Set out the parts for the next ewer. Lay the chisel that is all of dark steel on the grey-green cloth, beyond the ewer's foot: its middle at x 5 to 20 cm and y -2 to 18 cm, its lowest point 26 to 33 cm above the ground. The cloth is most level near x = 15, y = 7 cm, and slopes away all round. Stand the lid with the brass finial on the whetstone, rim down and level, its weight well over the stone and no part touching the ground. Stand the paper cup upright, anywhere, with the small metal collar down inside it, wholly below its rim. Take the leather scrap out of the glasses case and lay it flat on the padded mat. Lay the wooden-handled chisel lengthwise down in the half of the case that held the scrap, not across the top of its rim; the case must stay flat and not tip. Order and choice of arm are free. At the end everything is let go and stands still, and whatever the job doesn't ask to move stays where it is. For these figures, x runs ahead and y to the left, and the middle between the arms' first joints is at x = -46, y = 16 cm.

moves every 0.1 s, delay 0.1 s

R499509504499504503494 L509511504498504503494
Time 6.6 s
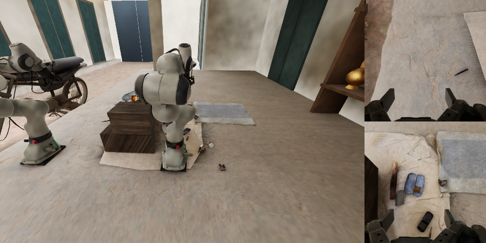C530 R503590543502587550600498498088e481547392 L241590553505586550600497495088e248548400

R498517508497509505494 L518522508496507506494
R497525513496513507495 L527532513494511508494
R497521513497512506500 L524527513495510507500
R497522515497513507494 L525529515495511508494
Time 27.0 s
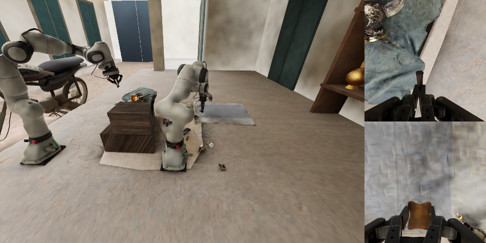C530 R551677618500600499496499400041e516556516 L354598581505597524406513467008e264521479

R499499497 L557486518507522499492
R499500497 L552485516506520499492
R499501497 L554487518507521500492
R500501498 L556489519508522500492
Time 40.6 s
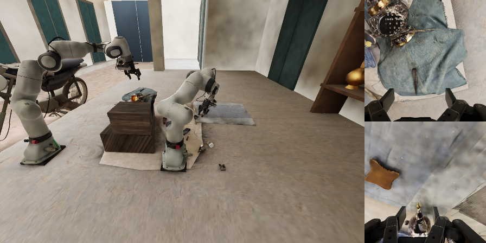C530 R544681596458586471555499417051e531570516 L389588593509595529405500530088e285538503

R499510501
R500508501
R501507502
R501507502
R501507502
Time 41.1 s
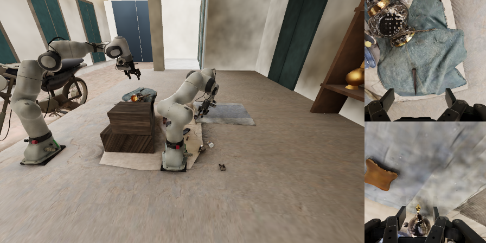C530 R543682596458586471555499417051e531570516 L389588593509595529405500530088e285538503

R500506501
R499505501
R499503501
R500501501
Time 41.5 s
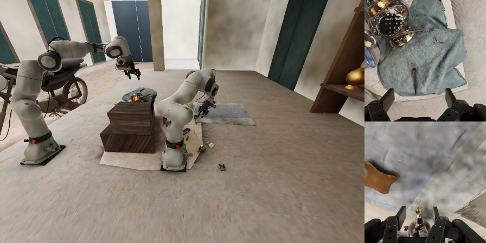C530 R543683596459587472555499416051e530570516 L389588593509595529405500530088e285538503

hold
hold
hold
R501500501500500500460
R501500501500500501460
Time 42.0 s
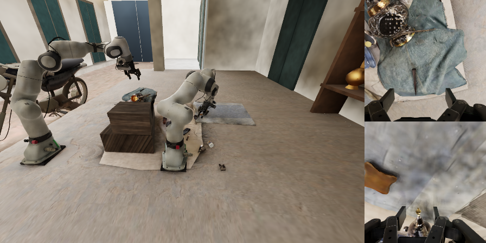C530 R543684596459587472555499416051e530570516 L389588593509595529405500530088e285538503

R501500501500500501460
R501500501500500500466
R501500501500500500481
R500500501500500500490
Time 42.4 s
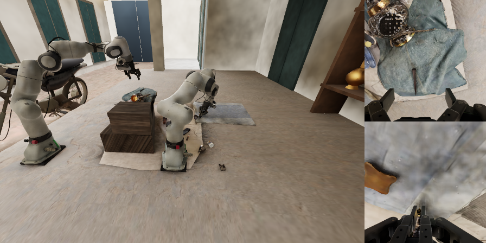C530 R543684596459587472555499416010e530570516 L389588593509595529405500530088e285538503

R500500501500500500491
R500500501500500500491
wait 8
R499482499501499502491
R497464499502497504491
R490459495505492510491
R483457490507489514491
R475464485509486517491
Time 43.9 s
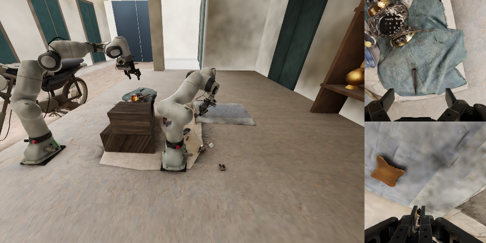C530 R542678597455585473558505419010e530569515 L389588593509595529405500530088e285538503

R471471481510486519491
R466477477511486520491
R462479473512486520491
R459480471512486519491
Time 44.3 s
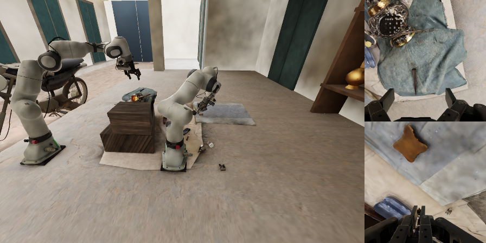C530 R535671596444579475567525430010e533567513 L389588593509595529405500530088e285538503

R458479469512486518491
R468482473523474518491
R479485478534462517491
R488488482544453517491
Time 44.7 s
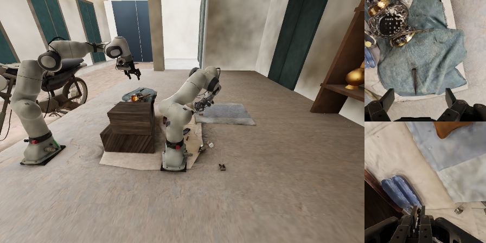C530 R526668592433570476571551452010e536565509 L389588593509595529405500530088e285538503

R493492484548449516491
R497496485550447515491
R497499488550447515491
R497502490550446515491
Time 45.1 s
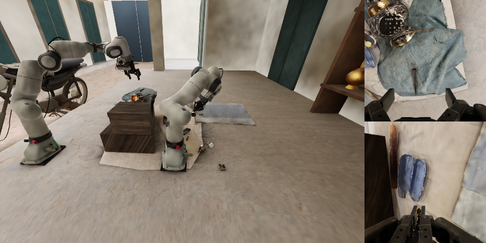C530 R525665590431569476565573521010e539564505 L389588593509595529405500530088e285538503

R497504492551446515491
R485501488541459516491
R474498484530472516491
R465496479522481516491
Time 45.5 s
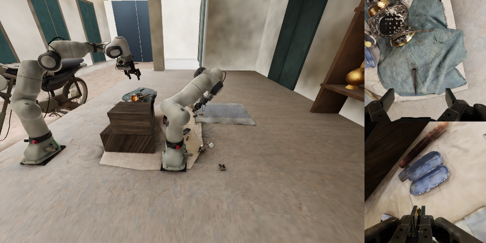C530 R523664590430567476527556578010e543566503 L389588593509595529405500530088e285538503

R460495475519485516491
R456493474518487517491
R453491475518488518491
R452491475519490519491
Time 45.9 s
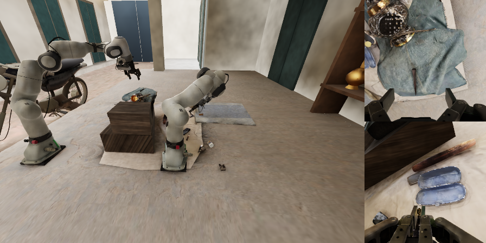C530 R514663585422559476504542591010e546567498 L389588593509595529405500530088e285538503

R453492476518491518491
R463494480513494514491
R467495481512495512491
R470495484511496511491
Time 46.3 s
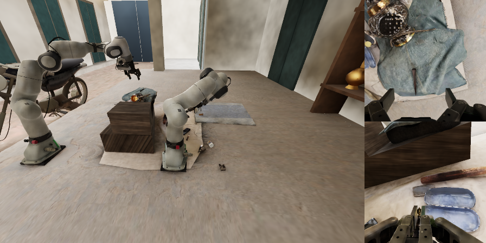C530 R504662580415548478489526596010e550568494 L389588593509595529405500530088e285538503

R470495485511496510491
R473495485509497509491
R475497486508498508491
R478498487508498508491
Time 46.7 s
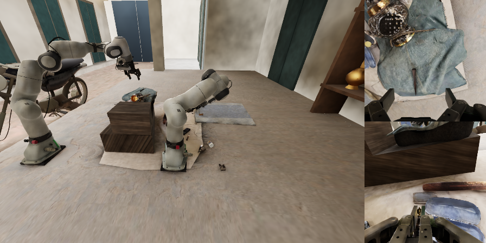C530 R499662578412542478483515597010e552570492 L389588593509595529405500530088e285538503

R479499488508498507491
R480499489507498507491
R480498489507499507491
R480497489507499507491
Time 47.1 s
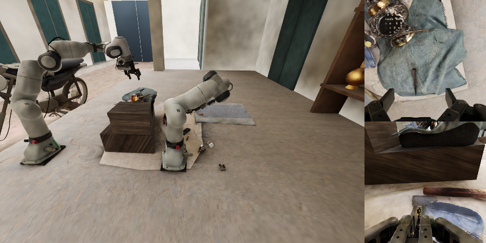C530 R496663577410537479480506598010e554572491 L389588593509595529405500530088e285538503

R483496490505499505491
R485495491503500503491
R487494492
R488494492
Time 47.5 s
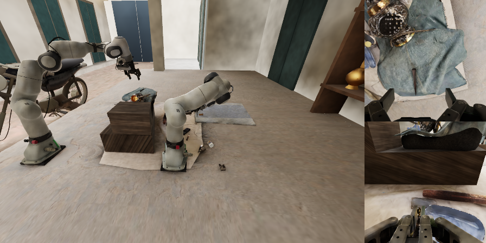C530 R495664576408534480479501598010e555575490 L389588593509595529405500530088e285538503

R488493492
R488494492
R489495491
R491497490
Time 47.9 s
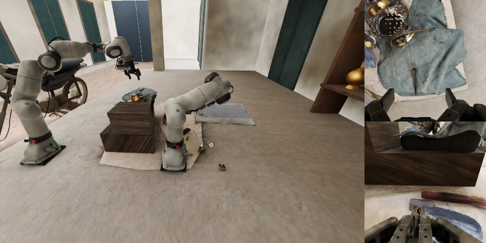C530 R494662576408534481480500598010e556574489 L389588593509595529405500530088e285538503

R494499491
R497500494
R499500497
hold
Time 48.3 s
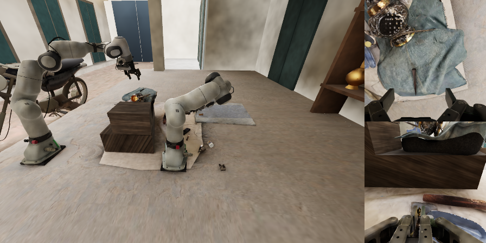C530 R491662574407532481480500598010e557574487 L389588593509595529405500530088e285538503

hold
hold
hold
hold
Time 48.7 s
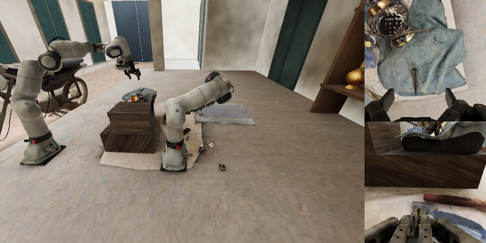C530 R492662574408534481479500598010e556573487 L389588593509595529405500530088e285538503

R499502501
R499502501
R500502500
R501502500
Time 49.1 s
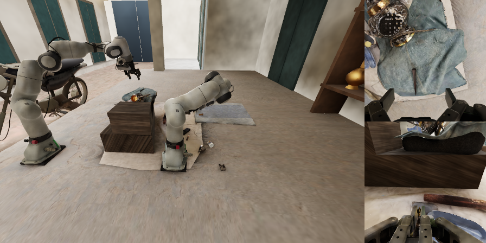C530 R491661574408534480479500598010e556572487 L389588593509595529405500530088e285538503

R501502501
R501501501
hold
hold
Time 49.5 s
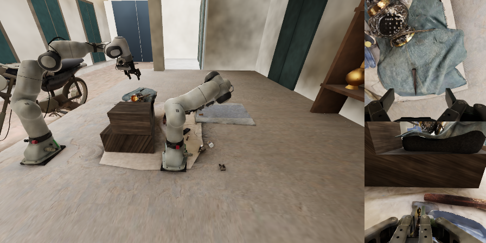C530 R491662574408534480479500598010e556572488 L389588593509595529405500530088e285538503

hold
R488498495
R475496488
R466495482
R458494477
R455493475
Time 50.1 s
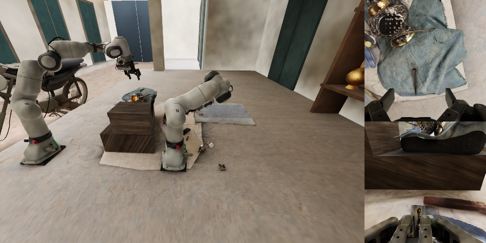C530 R485662572408533480480501598010e555571488 L389588593509595529405500530088e285538503

R459492476
R458494483
R458497490
R460498495
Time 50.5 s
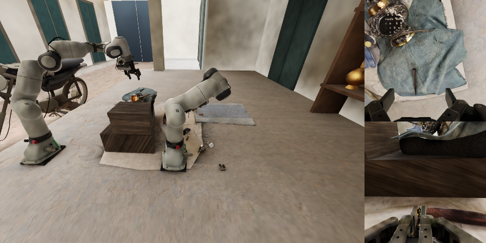C530 R472662568408533480479502598010e554567487 L389588593509595529405500530088e285538503

R470498497
R482505499
R492510500
R497513501
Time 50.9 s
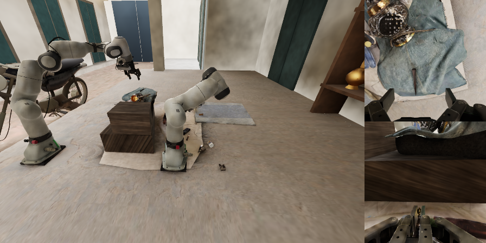C530 R464663567408534480479502598010e552567489 L389588593509595529405500530088e285538503

R499511500
R498511501
R497509502503499502491
R496510503503499503491
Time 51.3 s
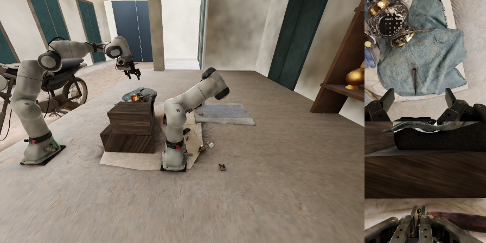C530 R465667566409535480480504598010e552567490 L389588593509595529405500530088e285538503

R496510504503499503491
R496510505504499503491
R496510506504499503491
R496508507504498504491
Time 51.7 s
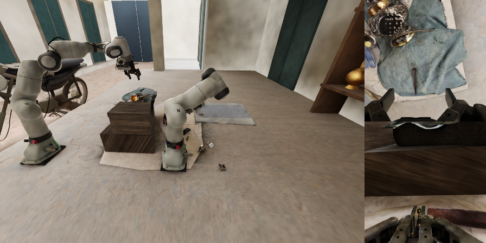C530 R465670565409536480480505598010e552568491 L389588593509595529405500530088e285538503

R496506506504498504491
R497504507504498504491
R497502506504498503491
R498501505504498503491
